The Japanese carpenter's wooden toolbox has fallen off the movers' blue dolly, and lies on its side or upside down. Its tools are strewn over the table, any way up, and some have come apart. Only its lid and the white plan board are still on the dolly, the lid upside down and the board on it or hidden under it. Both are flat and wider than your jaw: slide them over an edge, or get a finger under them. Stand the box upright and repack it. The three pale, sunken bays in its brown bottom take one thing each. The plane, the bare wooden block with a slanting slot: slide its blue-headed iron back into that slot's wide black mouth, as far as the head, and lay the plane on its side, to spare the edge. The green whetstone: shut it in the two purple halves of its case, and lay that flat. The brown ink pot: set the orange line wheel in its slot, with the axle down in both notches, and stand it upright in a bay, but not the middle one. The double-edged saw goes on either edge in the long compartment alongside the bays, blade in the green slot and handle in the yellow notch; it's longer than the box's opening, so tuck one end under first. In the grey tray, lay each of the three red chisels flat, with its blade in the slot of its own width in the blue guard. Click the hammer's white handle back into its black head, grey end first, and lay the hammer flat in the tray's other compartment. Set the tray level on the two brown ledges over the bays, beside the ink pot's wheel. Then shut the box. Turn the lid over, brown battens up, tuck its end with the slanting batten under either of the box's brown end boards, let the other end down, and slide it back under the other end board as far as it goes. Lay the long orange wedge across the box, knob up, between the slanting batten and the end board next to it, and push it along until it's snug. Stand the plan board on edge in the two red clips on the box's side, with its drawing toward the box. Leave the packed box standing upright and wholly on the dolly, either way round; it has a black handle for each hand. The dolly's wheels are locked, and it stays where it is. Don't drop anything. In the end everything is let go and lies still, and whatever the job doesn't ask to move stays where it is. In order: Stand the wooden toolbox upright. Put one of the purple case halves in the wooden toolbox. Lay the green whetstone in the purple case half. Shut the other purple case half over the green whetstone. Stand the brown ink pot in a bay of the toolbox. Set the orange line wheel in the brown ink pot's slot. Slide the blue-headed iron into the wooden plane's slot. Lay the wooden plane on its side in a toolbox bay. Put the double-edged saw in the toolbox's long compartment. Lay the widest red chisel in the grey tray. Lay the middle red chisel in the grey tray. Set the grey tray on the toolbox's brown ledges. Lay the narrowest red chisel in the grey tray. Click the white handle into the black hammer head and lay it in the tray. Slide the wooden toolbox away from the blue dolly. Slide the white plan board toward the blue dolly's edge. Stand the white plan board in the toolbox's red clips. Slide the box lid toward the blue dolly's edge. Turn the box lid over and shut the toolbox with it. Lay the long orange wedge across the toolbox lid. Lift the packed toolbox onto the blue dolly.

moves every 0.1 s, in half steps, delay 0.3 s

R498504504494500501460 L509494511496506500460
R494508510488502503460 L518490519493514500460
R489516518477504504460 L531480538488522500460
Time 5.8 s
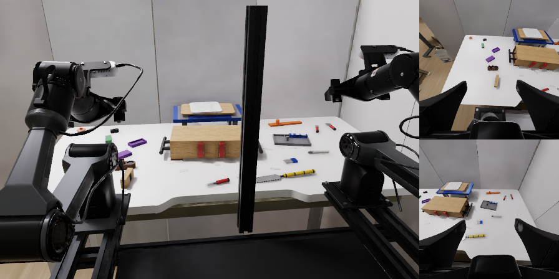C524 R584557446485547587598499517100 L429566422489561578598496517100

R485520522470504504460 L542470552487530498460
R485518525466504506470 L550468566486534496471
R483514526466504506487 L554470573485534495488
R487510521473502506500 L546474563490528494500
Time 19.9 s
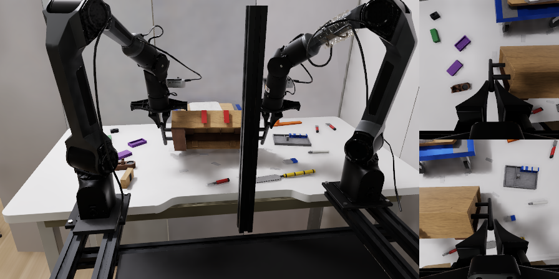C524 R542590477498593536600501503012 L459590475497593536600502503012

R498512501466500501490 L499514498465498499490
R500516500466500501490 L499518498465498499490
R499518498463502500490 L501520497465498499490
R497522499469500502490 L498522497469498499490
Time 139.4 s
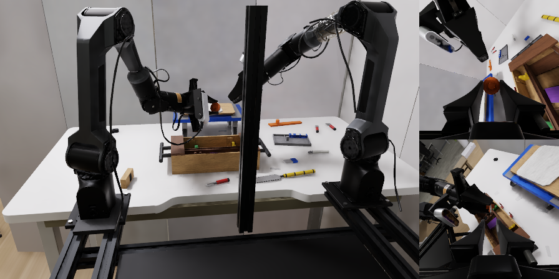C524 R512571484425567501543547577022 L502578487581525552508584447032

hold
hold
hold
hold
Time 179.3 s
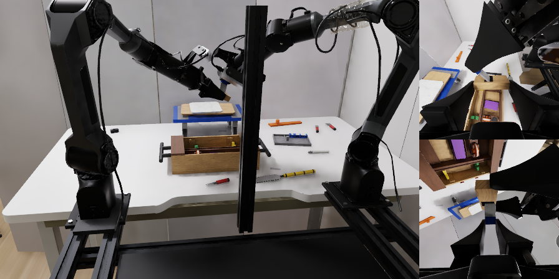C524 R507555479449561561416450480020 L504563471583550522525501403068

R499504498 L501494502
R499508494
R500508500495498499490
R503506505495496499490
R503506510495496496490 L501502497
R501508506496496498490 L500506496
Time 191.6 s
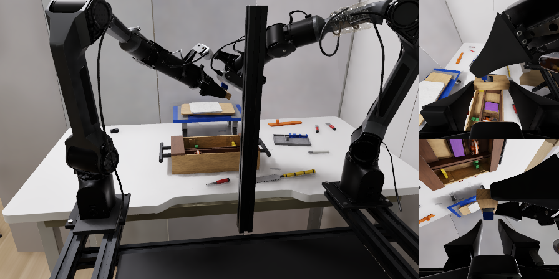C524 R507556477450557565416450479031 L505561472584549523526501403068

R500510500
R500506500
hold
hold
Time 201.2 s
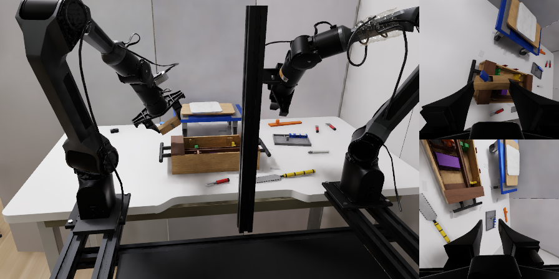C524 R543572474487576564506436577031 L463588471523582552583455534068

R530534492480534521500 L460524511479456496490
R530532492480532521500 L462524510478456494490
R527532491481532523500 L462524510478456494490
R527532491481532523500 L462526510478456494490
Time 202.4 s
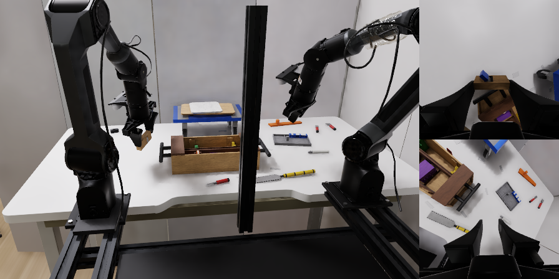C524 R561583474493589545570473566031 L443600470499597522531479593068

R525530495483530522500 L464528505476456495490
R522532494482528520500 L465528504478458494490
R512526493486518512500 L479520503486470496490
R505522493491510508500 L489522504494482497490
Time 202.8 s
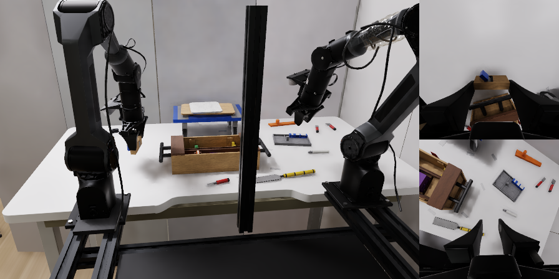C524 R566586474491592538584487552031 L437604470498600509507491599067

R503520494492506507500 L496526505496490498490
R503520494493504504500 L498528508499492498490
R500520493493504504500 L498526508500494500490
R501518495493504504500 L499524510502494499490
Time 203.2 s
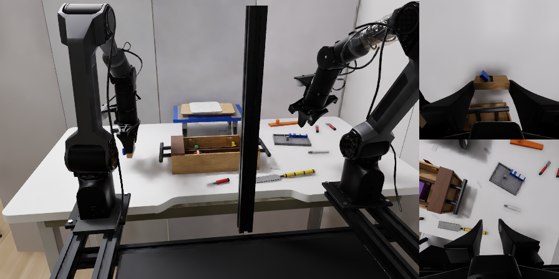C524 R569588473488593535591496542031 L434607470498600500493500600068

R501518495493504504500 L496526509502494499490
R501518495495502503500 L496526509
R500516493495502503500 L497524506
R499516494 L499518505
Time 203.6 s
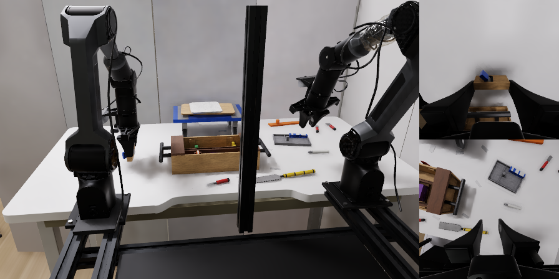C524 R570589473487594533592498539031 L433610470499600498491502600068

R496514493 L499514505
R496514493 L500510507
R496514493 L500510507
R497512495 L500510507
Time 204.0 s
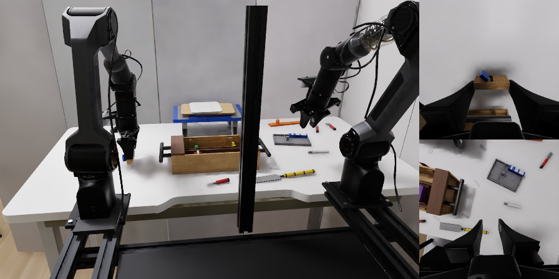C524 R571589473487594533593500537031 L433612470499600498490502600068

R499508498 L500510507
L500506504
L499504503
hold
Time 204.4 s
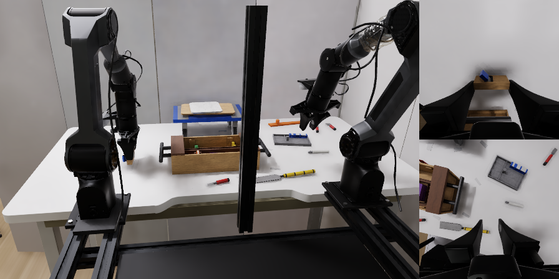C524 R570591473487594531593501538031 L433613470499600498490502599068

hold
hold
hold
hold
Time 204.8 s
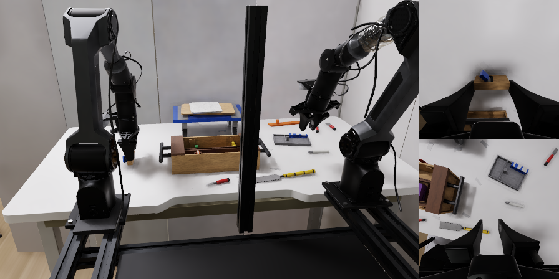C524 R570591473486594531593501538031 L433614470499600499489501599068

L500506500
L500510500499498498490
L500514500
L500514500
L500510500
L500504500
hold
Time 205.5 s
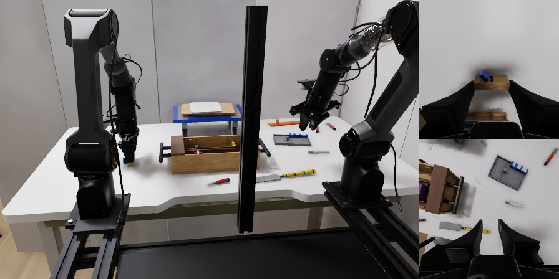C524 R570591473486594531593501538031 L433615470500600499488501599068

hold
L500500500500502500514
L500500500500502500511
L500500500500502500508
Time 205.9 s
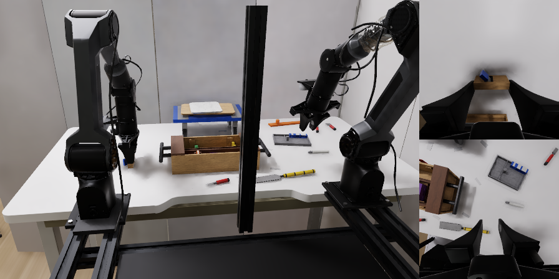C524 R570591473486594531593501538031 L433616470500600498487501599068

hold
hold
hold
hold
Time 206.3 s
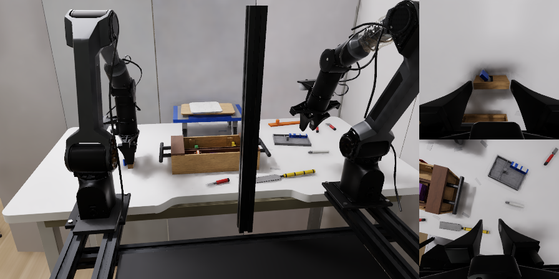C524 R570591473486594531593501538031 L433616470500600498487501599078

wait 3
L500494500
L500490500
L500484500
L501480502
L499470503
L499462503
L499448503
L500440500
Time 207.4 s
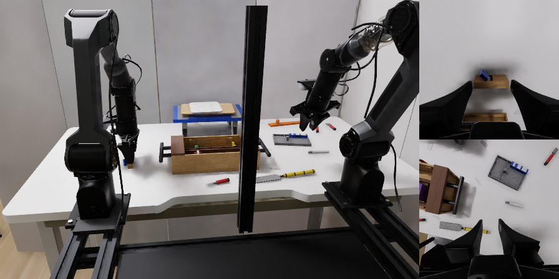C524 R570591473486594531593501538031 L433615470500600499488501599078

L500454500
L500470500
L500484500
L500488500
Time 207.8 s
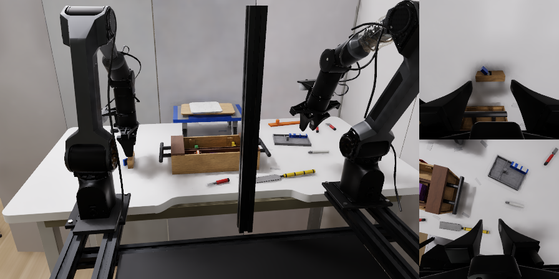C524 R570591473486594531593501538031 L433609471500600499488501599078

L501488502
L501488502
L499490503
L500494500
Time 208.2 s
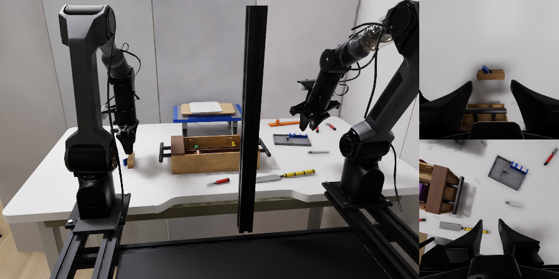C524 R570591473486594531593501538031 L433608470500600499488501599078

hold
hold
hold
hold
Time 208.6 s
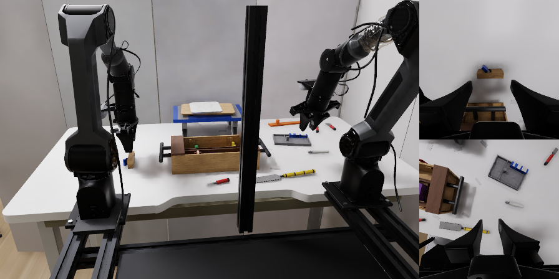C524 R570591473486594531593501538031 L433606471500600499488501599078

L500500500503508501460
L503500501503516501460
L503502501504526502474
L501504502505534504493
L499504503507540508500
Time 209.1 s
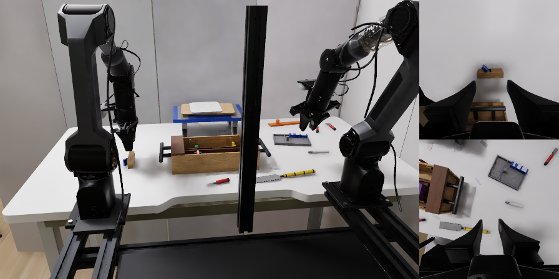C524 R570591473486594531593501538031 L433606471500600500489500599053

L499504503508546509500
L499504505508548509500
L500504507508550509500
L500502507508550509500
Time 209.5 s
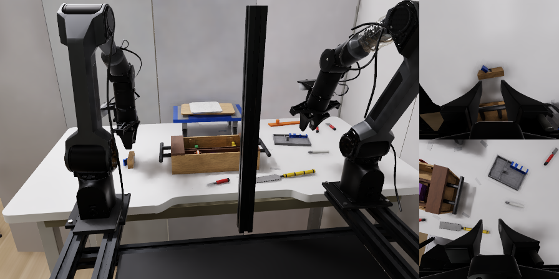C524 R570591473486594531593501538031 L433606470499600501506500600037

L500502507509552511500
L498502508509552511500
L498502508509550511500
L501502509509550508500
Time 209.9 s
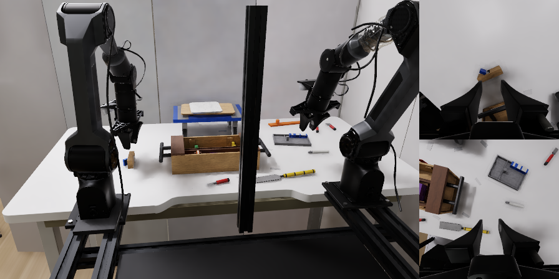C524 R570591473486594531593501538031 L433606471496600504531498595037

L501502509509550508500
L501502509509552508500
L501502509510552510500
L499502510510550510500
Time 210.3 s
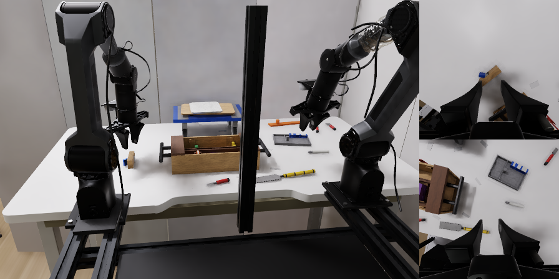C524 R570591473486594531593501538031 L432606472493599509555496583037

L498502508509550511500
L499502510508550509500
L501500509509550508500
L501500509509550508500
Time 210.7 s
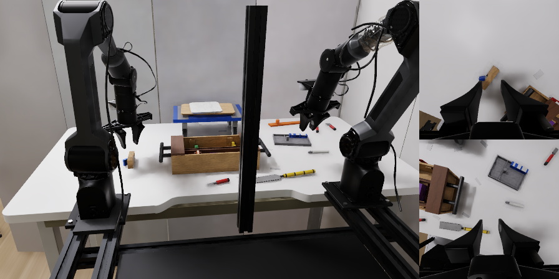C524 R570591473486594531593501538031 L432606472493599514575496566037

L501500509509548508500
L499500510509546508500
L501502509508544507500
L501502509510538506500
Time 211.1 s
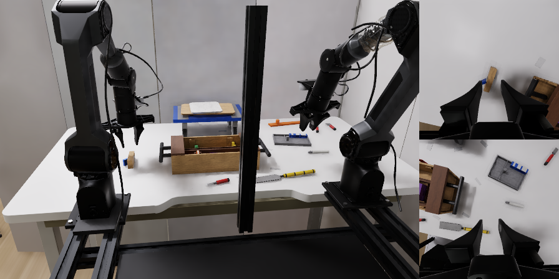C524 R570591473486594531593501538031 L432605473493598519591499542037

L500500507509534504500
L500500507506520503500
L501500506505510501500
L501502506
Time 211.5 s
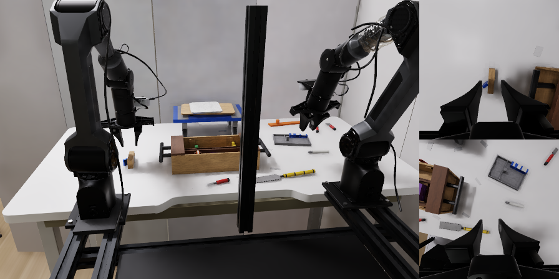C524 R570591473486594531593501538031 L432606474495597523598501519037

L501502506
L501500506
L500502504
hold
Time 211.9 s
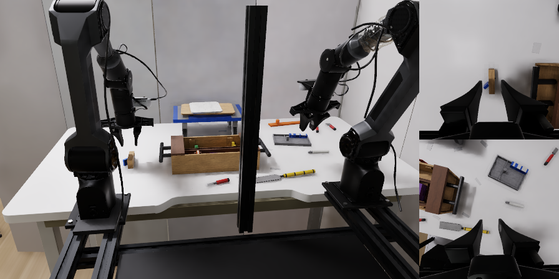C524 R570591473486594531593501538031 L432605474495597524599502513037

hold
hold
hold
hold
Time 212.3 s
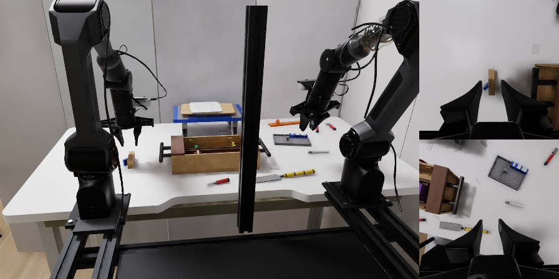C524 R570591473486594531593501538031 L432606475496597526599501513037

hold
L500516507
L500528512
L498536513
L498530508
L499526505
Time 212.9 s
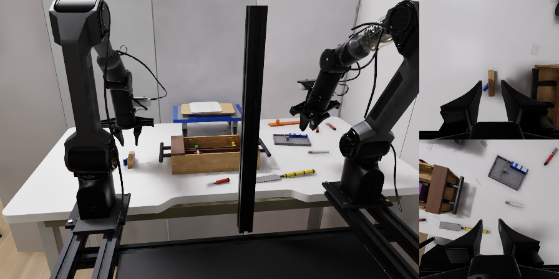C524 R570591473486594531593501538031 L432606475496596527599501512037

L498526504
L498526504
L497526502
L497524502
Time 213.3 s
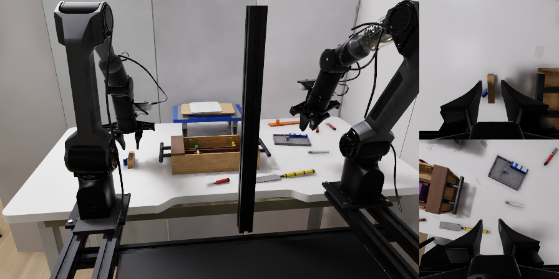C524 R570591473486594531593501538031 L432610477496596527599501512037

L497524502
L498522501
L498516501
L499512498
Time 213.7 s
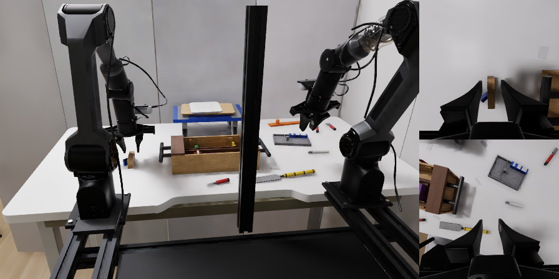C524 R570591473486594531593501538031 L432613478496596527599500512037

L499508498
L498508497
L498508497
L498508497
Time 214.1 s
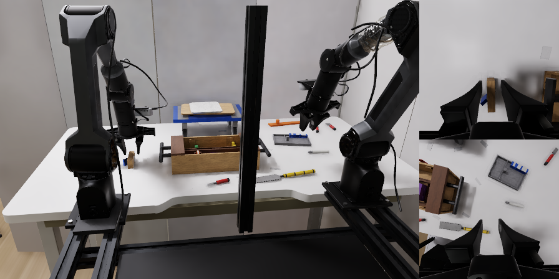C524 R570591473486594531593501538031 L432615478496596527599500512037

L499506498
hold
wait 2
L500500500500500500463
L500500500500500500463
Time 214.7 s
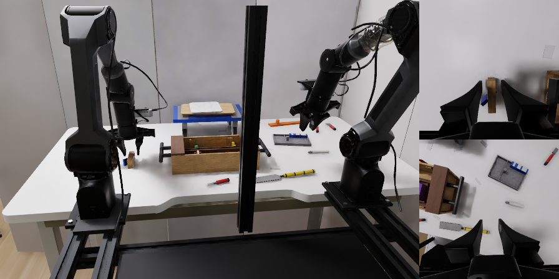C524 R570591473486594531593501538031 L432616478496596526599501512037

L500500500500500500479
L500500500500500500486
L500500500500500500486
L500500500500500500486
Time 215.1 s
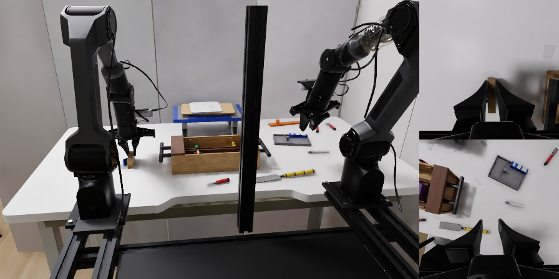C524 R570591473486594531593501538031 L432616478496596526599501512015

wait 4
L503480501
L504460500
L525436499
L543420503
L573416502
L590414503
L599414500
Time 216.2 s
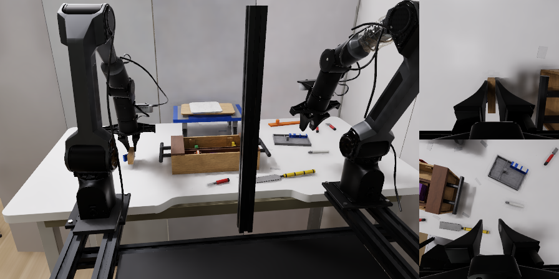C524 R570591473486594531593501538031 L433610478496597526599501513015

L601414499
L600416497
L602418496
L595434496
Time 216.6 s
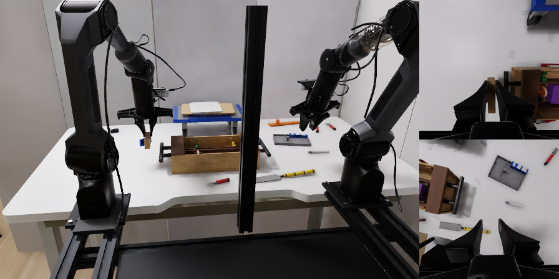C524 R570591473486594531593501538031 L448598479496596526599501512015

L589450497498500501490
L577468497
L577488497
L579502496
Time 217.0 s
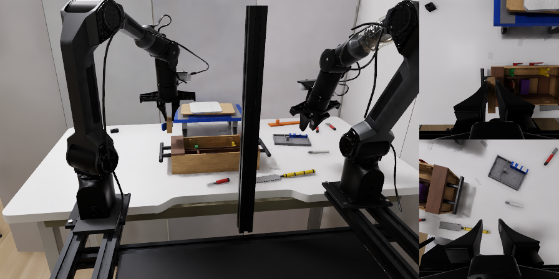C524 R570591473486594531593501538031 L466586480496596527599501512015

L580510498
L578516499
L578520499500500500490
L576522500
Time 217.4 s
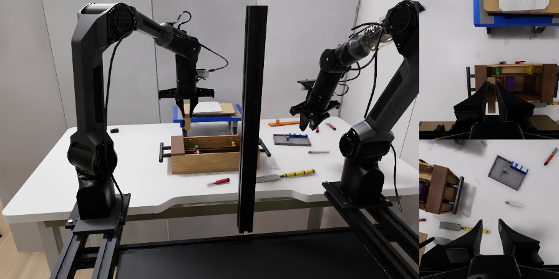C524 R570591473486594531593501538031 L479584480496596527599501512015

L576524500
L579522500
L576522500
L568528498
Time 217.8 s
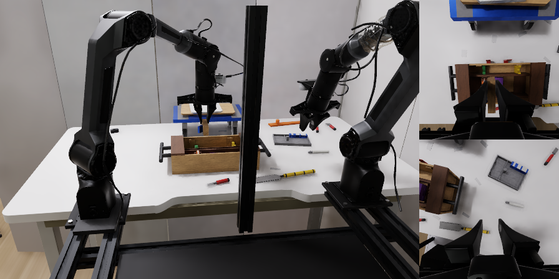C524 R570591473486594531593501538031 L493589481496596526599501512015

L554532494
L543530494
L534522494
L522518494
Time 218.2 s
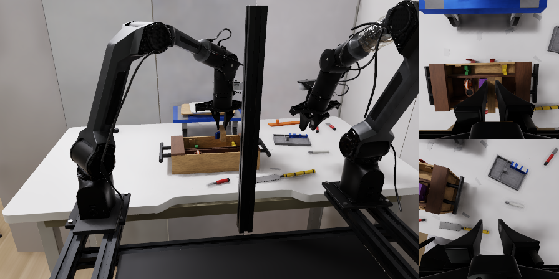C524 R570591473486594531593501538031 L506595481496596527599501511015

L512516493
L510514494
L508514493
L505514493
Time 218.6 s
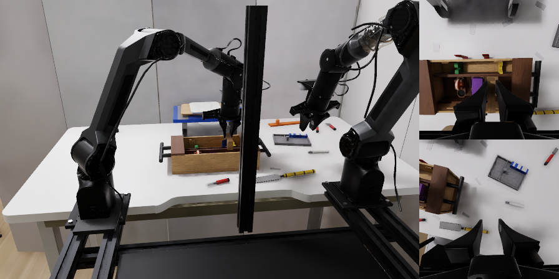C524 R570591473486594531593501538031 L510601480494596526599502512015

L505514493
L506514494
L506512494
L504506495
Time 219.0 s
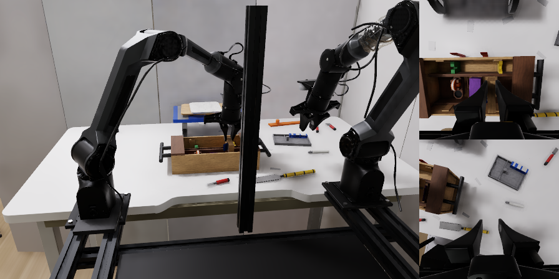C524 R570591473486594531593501538031 L510603479495596526599502513015

L502500496
L503498498
L503496498
L503496498
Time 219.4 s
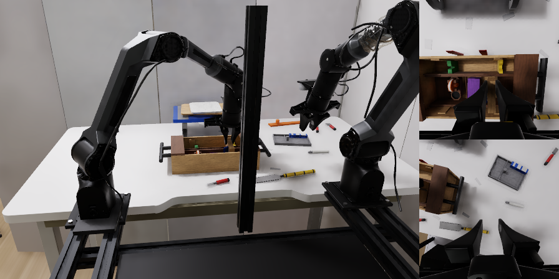C524 R570591473486594531593501538031 L511606479495596526599502513015

L503498498
hold
hold
hold
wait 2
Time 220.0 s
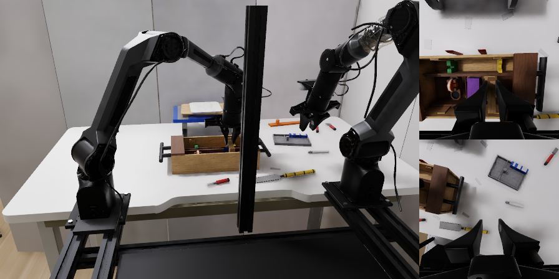C524 R570591473486594531593501538031 L511606478495596527599502512015

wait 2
L501498497498500497490
L501498495
L500502496
L499502498
L500504500
L500504500
L499506498
L499508498
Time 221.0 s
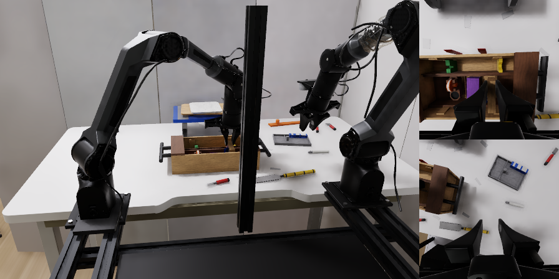C524 R570591473486594531593501538031 L511606478495596527599502511015

L497514499499498498490
L497518499
L497518499
L496518500
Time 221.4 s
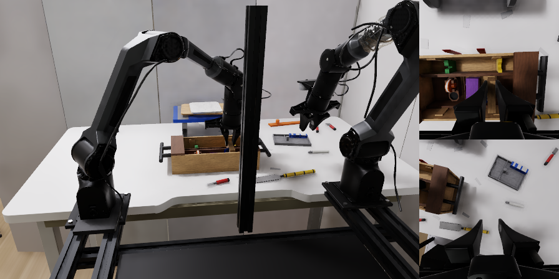C524 R570591473486594531593501538031 L512607478496596527599501511016

L495522503
L495520503
L494520501
L494520501
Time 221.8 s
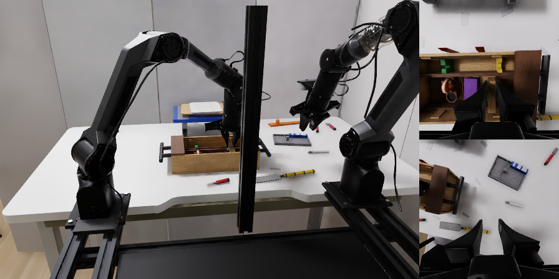C524 R570591473486594531593501538031 L512609478497596527599500511016

L494518501
L495520503
L495522503
L494520501
